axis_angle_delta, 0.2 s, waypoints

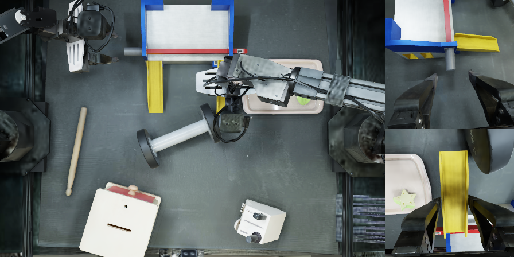R 128 -90 77, 0 0 -100, 0 100 0, 40. L 215 182 104, 0 -64 -77, -100 -2 1, 51. Camera -1 1 854, 3 -1 -100, 1 -100 1

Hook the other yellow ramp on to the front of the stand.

right position: 0.0 0.1 -0.9; rotation: 0.55 0.04 0.84 0.3; gripper: 2.8
left position: 0.0 0.0 0.0; rotation: -0.08 -0.67 -0.73 0.1; gripper: 5.2
